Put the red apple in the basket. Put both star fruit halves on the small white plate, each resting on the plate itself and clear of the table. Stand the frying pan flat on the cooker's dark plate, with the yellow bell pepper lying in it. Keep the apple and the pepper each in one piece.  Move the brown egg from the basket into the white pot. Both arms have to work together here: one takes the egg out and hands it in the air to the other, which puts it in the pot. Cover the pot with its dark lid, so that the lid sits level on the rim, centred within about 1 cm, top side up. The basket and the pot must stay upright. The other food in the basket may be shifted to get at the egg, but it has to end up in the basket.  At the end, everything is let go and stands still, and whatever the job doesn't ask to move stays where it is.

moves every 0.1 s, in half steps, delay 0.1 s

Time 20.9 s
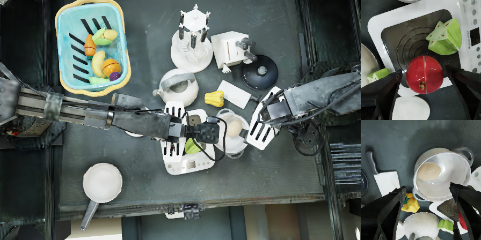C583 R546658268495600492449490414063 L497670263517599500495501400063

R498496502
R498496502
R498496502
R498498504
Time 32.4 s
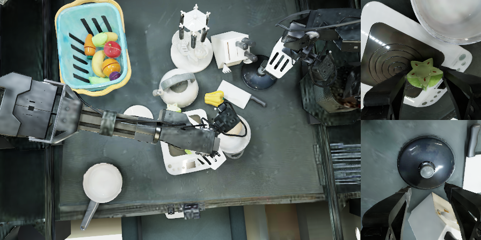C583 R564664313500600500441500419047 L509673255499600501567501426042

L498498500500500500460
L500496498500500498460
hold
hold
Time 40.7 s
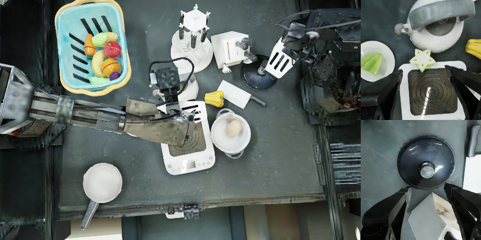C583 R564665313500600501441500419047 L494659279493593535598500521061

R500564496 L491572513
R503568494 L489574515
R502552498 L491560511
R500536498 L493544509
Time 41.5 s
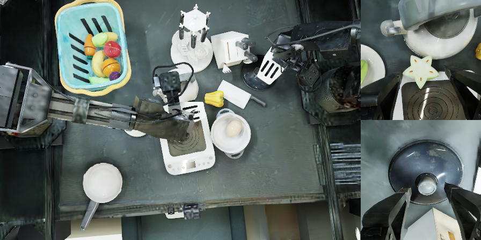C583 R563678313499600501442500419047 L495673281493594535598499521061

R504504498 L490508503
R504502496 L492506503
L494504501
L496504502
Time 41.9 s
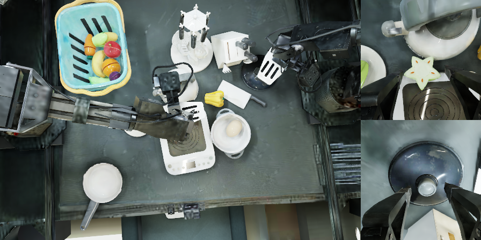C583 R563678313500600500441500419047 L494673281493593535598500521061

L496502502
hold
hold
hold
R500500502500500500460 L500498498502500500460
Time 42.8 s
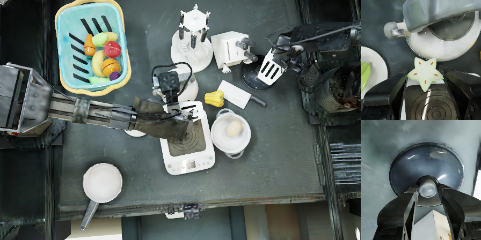C583 R564678313500600500441500419026 L493673281492593536598501521043

R500500502500500500476 L502498496500500500460
L504498496
L504498496
L504496498
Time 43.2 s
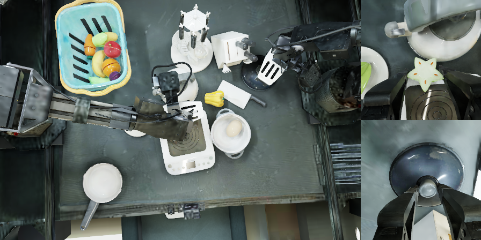C583 R564678313500600500441501419026 L493673282491593536598501521043

L504498498
hold
hold
hold
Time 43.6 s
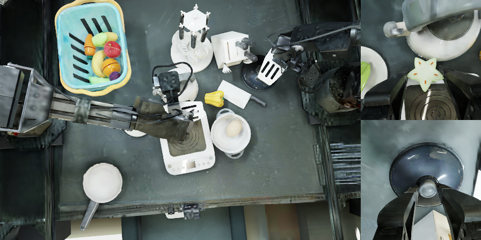C583 R564678313500600500441501419026 L493673281491593536598501521043

hold
R495458491 L503460492498506500490
R491416483 L507418485496510500490
R474398435 L464424453488528499490
R460404392 L419448422480542496490
R443430358 L386494405476550498490
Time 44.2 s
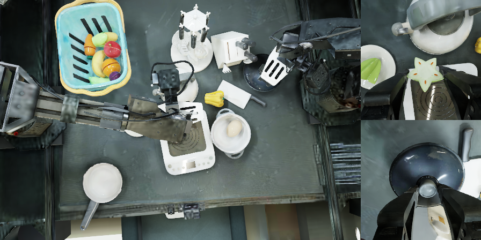C583 R561664304501600500440501420026 L488664276494595531600503508042

R431452349 L372524404476554498490
R419472348 L374544422478550500490
R413482348 L378554433478548500490
R406490365 L418546473486532501490
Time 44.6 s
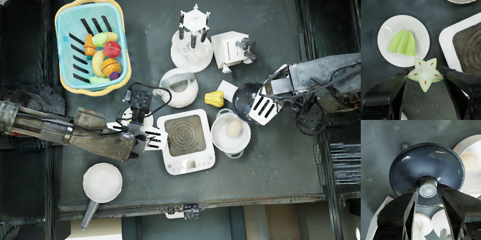C583 R548658277501600501441501420026 L467670261502598518597502476042

R404498381 L457536506492518501490
R438520428 L485530533496506500490
R473540467 L494532546
R491528489 L502524548
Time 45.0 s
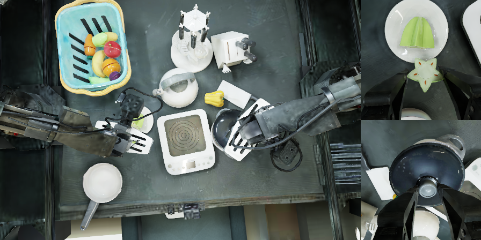C583 R536661263501600501442501419026 L463676263505599514595500469042

R496512496 L504520547
R500504496 L499516534
L494512518
L493510507
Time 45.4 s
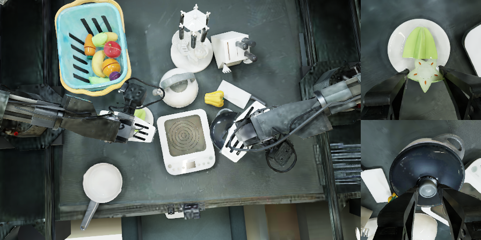C583 R536663263500600501442501419026 L465677268505599513595499470042

L491510505
L491510505
L493510505
L493508505
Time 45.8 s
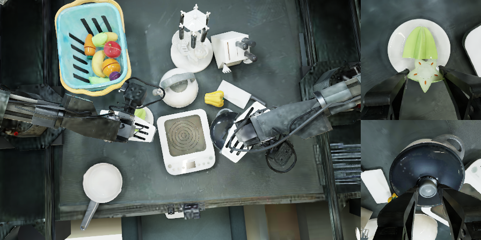C583 R536663263500600501441501419026 L465677268505599513595500469042

L494506503
L496504502
L498502502
hold
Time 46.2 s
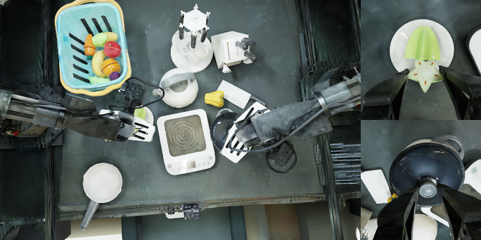C583 R536663263500600501441501419026 L464678269504599514595500469042

hold
R502498500500500500514 L498500500500500502514
R500496500500500502512 L498498500500500502512
R498460504502498500510 L503462494500500500510
R495424506502496500500 L509424489
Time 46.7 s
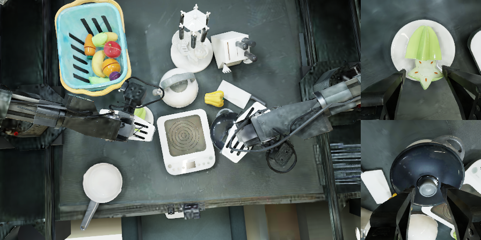C583 R536662263501600501441501419036 L463677269502599514595503469053

R478418542506484499519 L487422443496502498494
R463432577510476497519 L461442398492506497494
R450484610514474495511 L442464362490508499495
R445524620516474495500 L435476356490508499500
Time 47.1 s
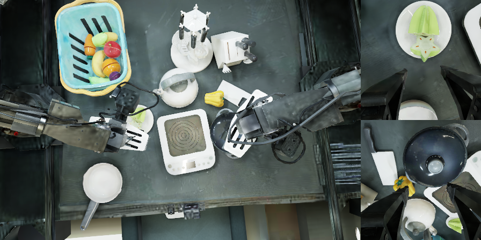C583 R533651273503600507453507412055 L458668256502599511595502468047

R450568610517474491500 L433480355490506501500
R453590600517474491500 L433480355492506503500
R470564564510484495500 L433486355490506501500
R487532533506492497500 L435494356490508501500
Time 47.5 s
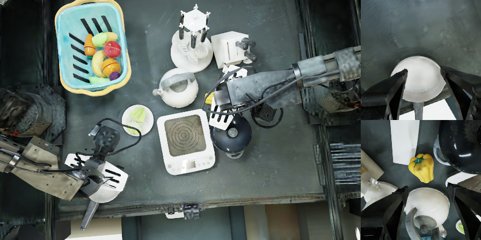C583 R525663289504599516467516407055 L446666232501600507594501465047

R497512514 L430502359490508501500
R499508508 L430502359490506501500
R499506506 L454500406492504501500
R499506506 L478496450
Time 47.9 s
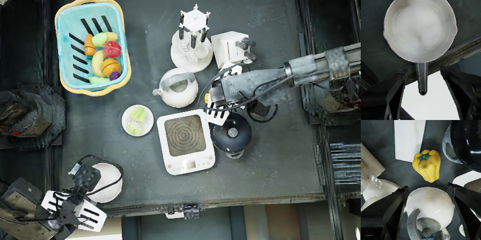C583 R525664290505598517468518407055 L434667211500600502592501461047

R502504504 L497494484
L501494488
L501494488
L501494488
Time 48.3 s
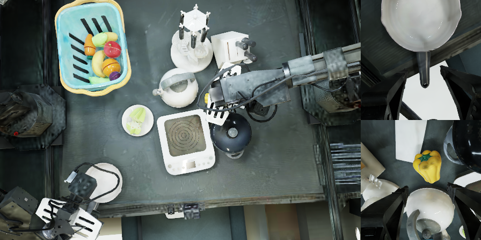C583 R525664290505598517469518407055 L434667210500600502592501461047

L501494492
L499496494
L498498496
hold
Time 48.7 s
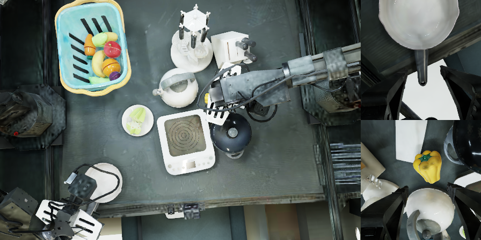C583 R525664290505598517469518407055 L435666209500600501592500462047

hold
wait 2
R500526504498496502500 L496522500
R501552506500492500500 L494546501
R503570508 L492564503
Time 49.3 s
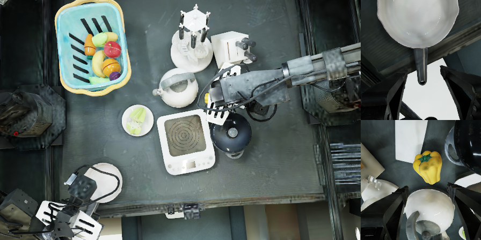C583 R524668291504598517471518406055 L435669208500600500592500462047

R505572507 L493572507
R504558504 L495560506
R503544506 L498544504
R504524504 L497526506
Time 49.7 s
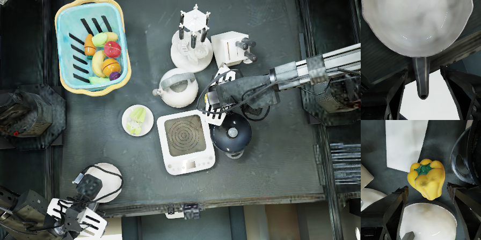C583 R524678291504598518473518405055 L435678207501600500592499462047

R504512504 L495514508
R504506502 L495508510
R504504500 L493508509
R504504500 L493508509
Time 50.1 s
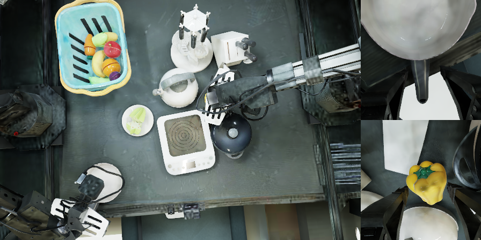C583 R524679292504598518473518405055 L435679207500600500592499462047

R504502500 L493508509
R502502500 L495506508
L498502504
hold
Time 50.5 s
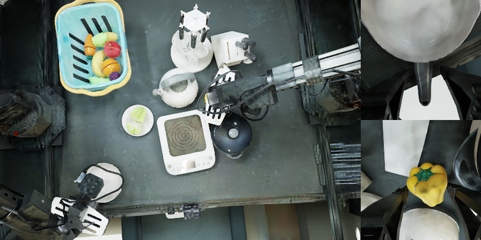C583 R525679292505598518473518405055 L434680208500600501592500462047

hold
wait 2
R502500500500500500460 L500500500500500500460
R500498498498500500460 L500498500500500500460
R500498498498500500460 L500498500500500500467
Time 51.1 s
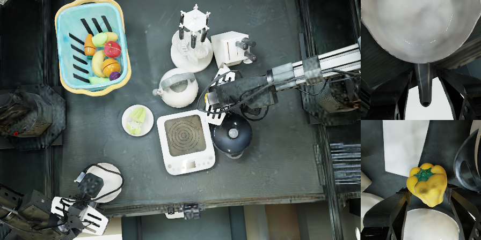C583 R525680292505598517473518406045 L434680208500600501592500462027

R498498500500500502460 L500498500500500500474
R498498500500500500460 L500498500500500500474
R500498500500500500460 L500498500500500500474
hold
L516462503
L532426507
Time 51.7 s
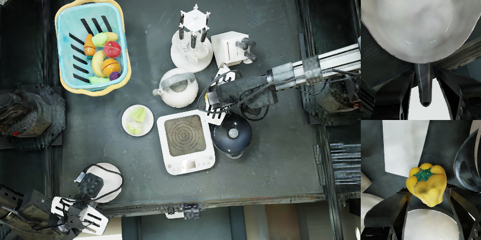C583 R525680292505598517472518406045 L434679209499600502592502461027

L581424531
L627442560
L653458582496496498490
L657464586496494498490
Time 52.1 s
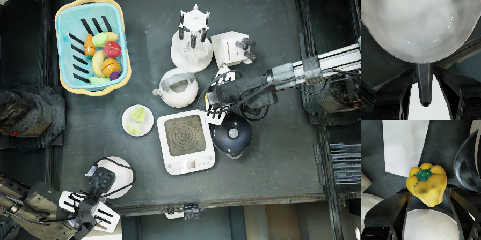C583 R525680292505598517472518406044 L450669217499600502592502460027

L655470586
L653472584
L653472586
L655474586
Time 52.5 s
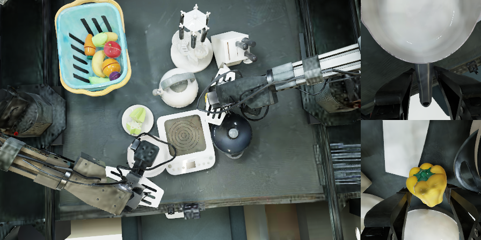C583 R525680292505598517472518406045 L476666232498600501592502461027

L634486576
L612498566
L569522538
L532542519
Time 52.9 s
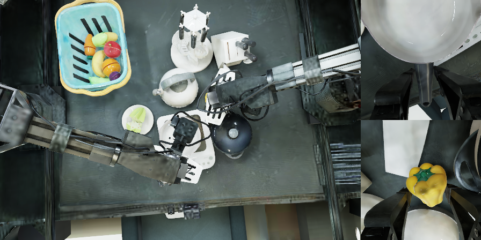C583 R525680292505598517472518406044 L494667243497600501593504463027

L516532505
L508512503
L506498505
L504498504
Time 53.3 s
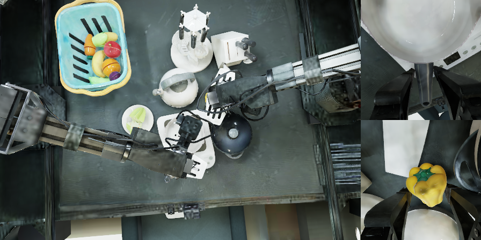C583 R525679292505598517472518406044 L495671243498600501593502463027

L504498504
L504498504
L504498504
L502498504
L502496502
R496458496 L502496504500500498514
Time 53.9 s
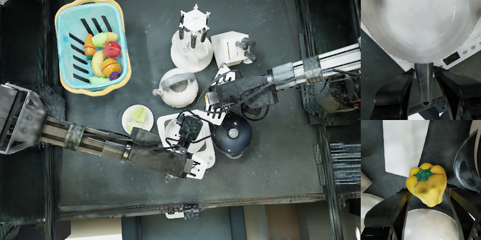C583 R525679292505598517472518406044 L495671243499600501592501462027

R491414491 L502496504500500498512
R501380464 L504458502500500498510
R518370439 L506418501
R520372409 L469400511
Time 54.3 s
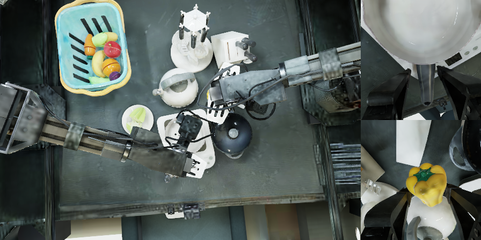C583 R526662289506598518471519406044 L494668244497600501592503462037

R514380393 L430402522
R485414380 L397420531
R455446373 L380438535
R419504392 L372456537
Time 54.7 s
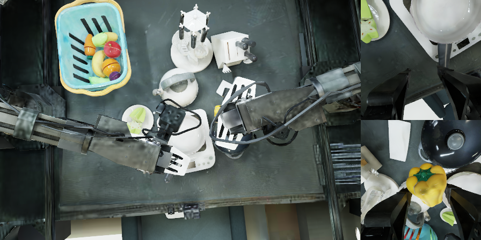C583 R525644270504598517471518406044 L479654249499600501592501462037

R397548416 L374466537
R385578459 L420482523
R386590492 L465494511
R423586509 L492502503
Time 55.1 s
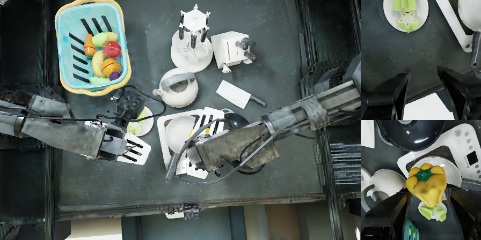C583 R507655260505598517472518406044 L463650253500600500592500462037

R457578514
R482570504
R494572497
R500552500
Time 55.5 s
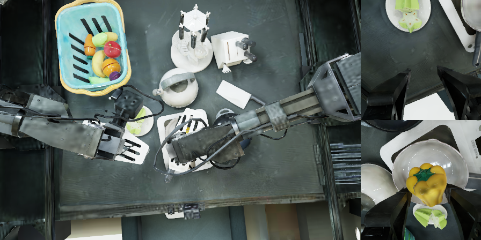C583 R501666262504599517472517406044 L463650254500600500592500462037

R502530498
R502514498
R502512500
R502514498
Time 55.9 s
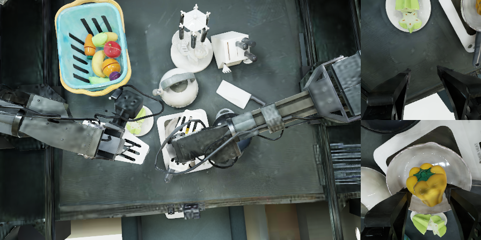C583 R501668262504599517472517406044 L463650254500600500592500462037

R502514498
R502510498
R502504498
hold
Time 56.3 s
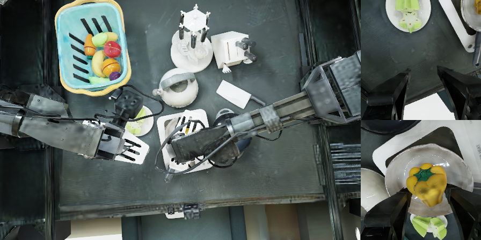C583 R501670262505598517472518406044 L463650254500600500592500462037

hold
hold
R500500500500500500514
R500498500500500500512
R498452496500500500510
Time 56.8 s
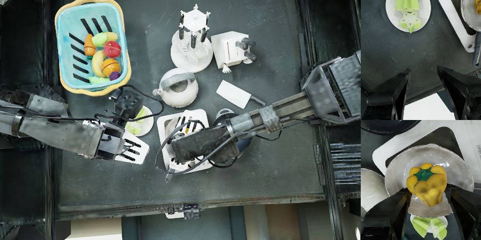C583 R501670262505598517472518406055 L463650254500600500592500462037

R495406491
R526370500
R559352511497498506500
R600398525497496506500
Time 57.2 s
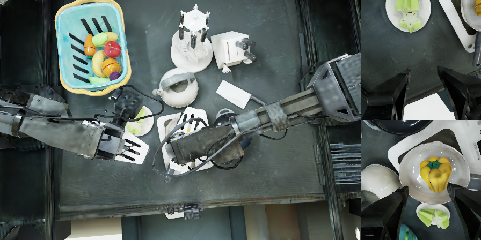C583 R506654264506598518471519406055 L463650254500600500592500462037

R627458536
R588490524
R541494508
R512496499
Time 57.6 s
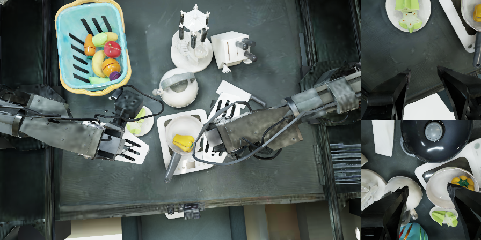C583 R521650268506598518472519406055 L463650254500600501592500462037

R504494496
R503492494
R503492494
R500494496
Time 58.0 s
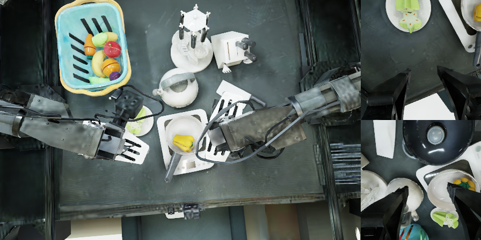C583 R522649268505598518473519406055 L463650254500600501592501462037

R500496498
hold
hold
hold
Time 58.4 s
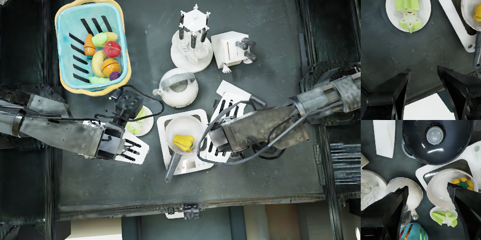C583 R522649268505598518473518406055 L463650254500600501592501462037

hold
hold
hold
hold
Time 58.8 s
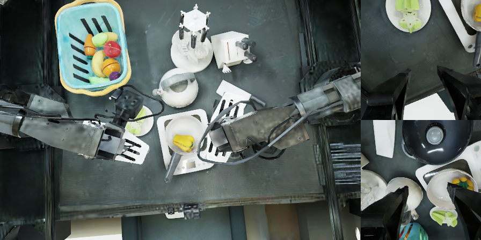C583 R522649268505598518473518406055 L463650254500600501592501462037

hold
hold
hold
hold
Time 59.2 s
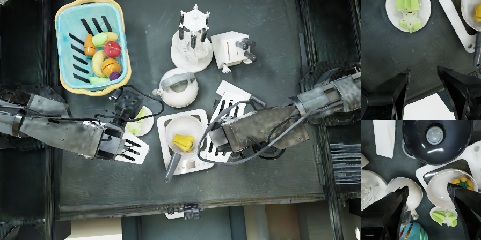C583 R522649268505598518473518406055 L463650254500600501592501462037

hold
hold
hold
hold
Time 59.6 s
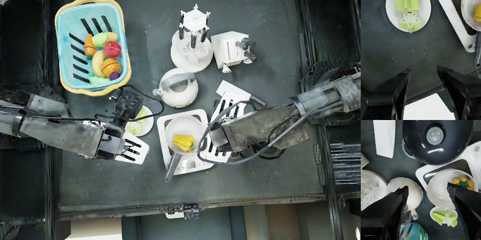C583 R522649268505598518473518406055 L463650254500600501592501462037

done
